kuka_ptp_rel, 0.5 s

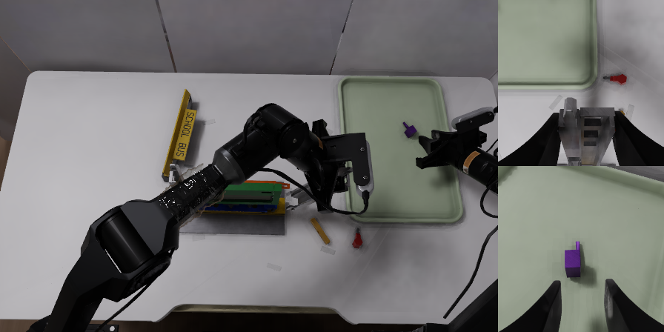R joints -30 124 -63 -85 -40 43, 462 -412 56, 71 32 -63, 41 -91 1, 29. L joints -49 129 -124 -22 64 45, 301 -164 206, -1 -55 -84, -100 -1 1, 36. Camera 32 2 929, 37 0 -93, 2 -100 1

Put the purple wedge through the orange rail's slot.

R: PTP_REL {A1 -0.18, A2 0.42, A3 0.30, A4 -0.51, A5 -0.86, A6 -0.65}
R: GRIP(29.8)
L: GRIP(0.0)
